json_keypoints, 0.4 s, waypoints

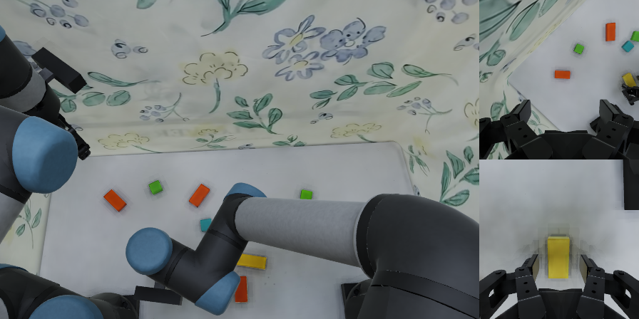R 118 148 34, 0 0 -100, 17 99 0, 51. L 329 308 319, -3 -1 -100, -65 -76 3, 85. Camera 9 -10 931, 40 0 -92, -5 -100 -2
{"right": {"points": [118.1, 147.2, 154.3, 112.3, 112.9, 34.2, 123.9, 182.5, 34.5]}, "left": {"points": [332.7, 309.4, 439.1, 294.6, 268.6, 320.6, 363.1, 348.0, 317.7]}}

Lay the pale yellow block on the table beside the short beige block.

{"right": {"points": [117.2, 147.0, 143.1, 114.7, 131.6, 23.1, 119.8, 161.8, 23.1]}}
